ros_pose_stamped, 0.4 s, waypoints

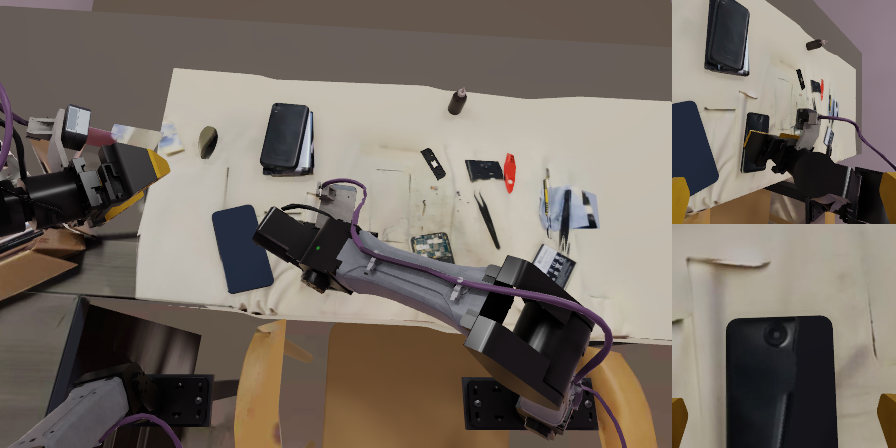R 265 10 43, 46 -7 -89, -14 -99 0, 92. L 274 245 274, 45 -69 -56, 2 -62 78, 92. Camera 45 4 823, 30 0 -95, 1 -100 0
right_pose: {position: {x: 0.2654, y: 0.0102, z: 0.0430}, orientation: {x: 0.969, y: -0.067, z: 0.237, w: 0.017}}
right_gripper: {position: 0.0919}
left_pose: {position: {x: 0.2736, y: 0.2449, z: 0.2741}, orientation: {x: 0.876, y: 0.108, z: 0.206, w: 0.421}}
left_gripper: {position: 0.0921}

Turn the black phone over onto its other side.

right_pose: {position: {x: 0.2670, y: 0.0110, z: 0.0126}, orientation: {x: 0.972, y: -0.064, z: 0.225, w: 0.017}}
right_gripper: {position: 0.0930}
left_pose: {position: {x: 0.2735, y: 0.2448, z: 0.2742}, orientation: {x: 0.876, y: 0.108, z: 0.207, w: 0.422}}
left_gripper: {position: 0.0930}
